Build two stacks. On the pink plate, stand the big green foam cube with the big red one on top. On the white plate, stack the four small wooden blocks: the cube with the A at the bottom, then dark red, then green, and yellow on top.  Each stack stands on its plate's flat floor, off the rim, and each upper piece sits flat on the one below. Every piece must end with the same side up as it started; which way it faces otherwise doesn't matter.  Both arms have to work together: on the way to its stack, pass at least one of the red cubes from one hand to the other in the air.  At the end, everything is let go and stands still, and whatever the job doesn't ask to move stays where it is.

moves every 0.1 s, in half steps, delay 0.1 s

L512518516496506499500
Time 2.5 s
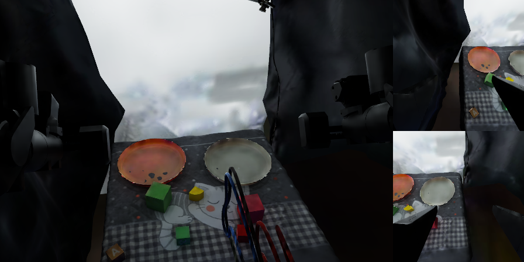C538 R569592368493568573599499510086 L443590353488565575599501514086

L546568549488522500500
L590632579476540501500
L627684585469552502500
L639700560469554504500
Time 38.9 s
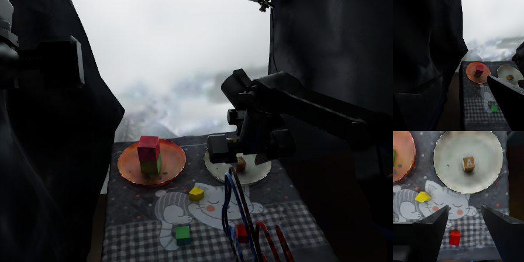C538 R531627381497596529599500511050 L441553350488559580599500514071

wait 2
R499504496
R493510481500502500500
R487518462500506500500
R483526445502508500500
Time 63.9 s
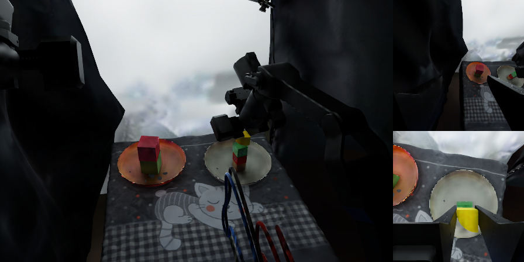C538 R531628409486591540594499534025 L441553350488559580599500514071

R495512507
R498514502
R500514502
R500510500500500500527
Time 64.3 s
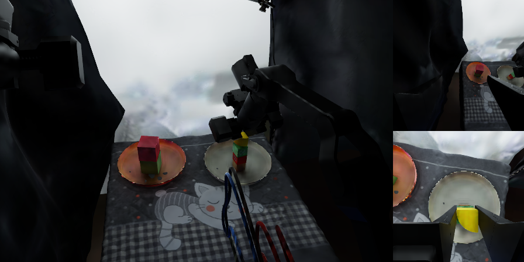C538 R531630410486591540594499535025 L441553350488559580599500514071

R500500500500500500527
R500500500500500500517
hold
R506474485
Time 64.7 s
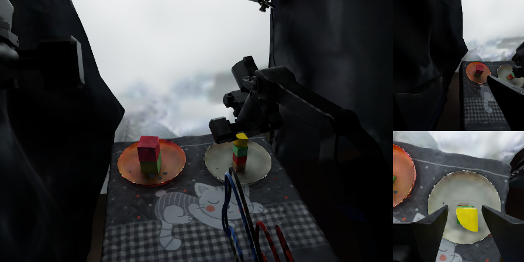C538 R531631410486591540594499535052 L441553350488559580599500514071

R510444471
R520426446510500503500
R526422427521500509500
R532428416529500512500
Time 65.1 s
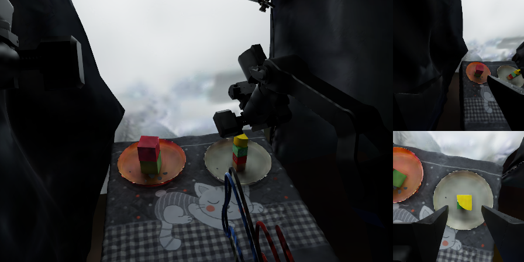C538 R534618401484588546594499535051 L441553350488559580599500514071

R534432414529500512500
R532438420527500512500
R526444427525498510500
R516472460514500504500
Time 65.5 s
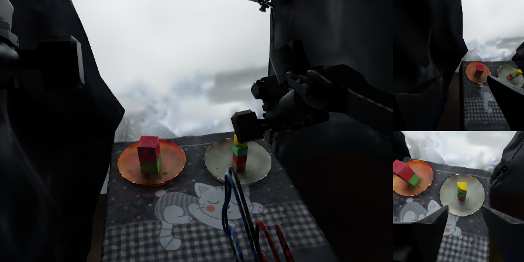C538 R540604385477575561594500535051 L441553350488559580599500514071

R506492487
hold
hold
hold
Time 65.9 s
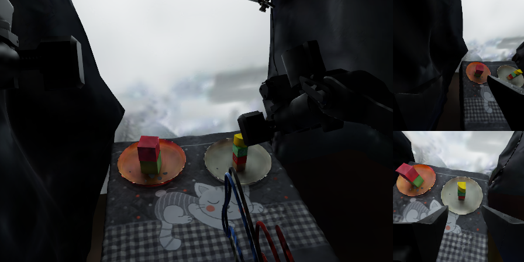C538 R541602383476574563594500535051 L441553350488559580599500514071

hold
hold
hold
hold
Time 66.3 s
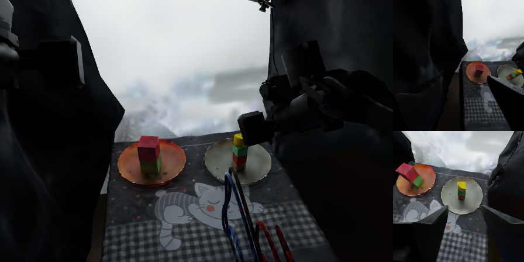C538 R541602383476574563594500535051 L441553350488559580599500514071

hold
hold
hold
hold
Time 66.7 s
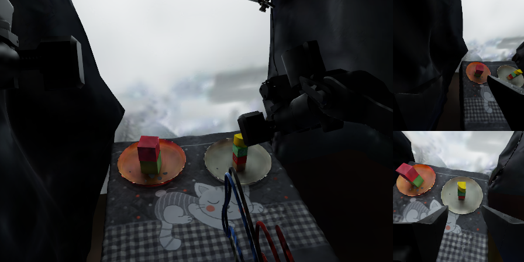C538 R541602383476574563594500535051 L441553350488559580599500514071

hold
hold
hold
hold
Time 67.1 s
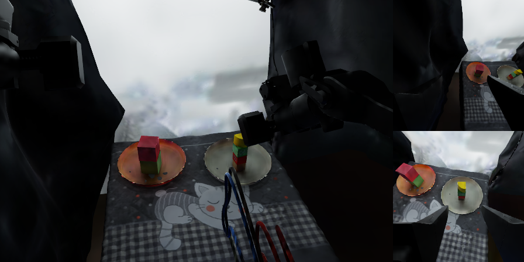C538 R541602383476574563594500535051 L441553350488559580599500514071

done
